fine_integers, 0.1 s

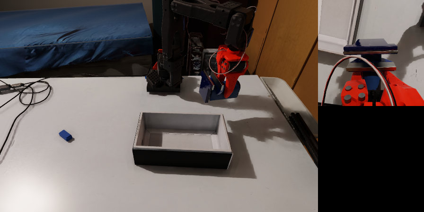R 120 143 93, -3 -5 -100, -97 -24 4, 29. Camera 503 28 362, -76 -7 -65, -7 100 -3
11962,14332,9293,24251,-19052,201,2856

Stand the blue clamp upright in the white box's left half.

13979,13525,9894,23966,-19316,160,0
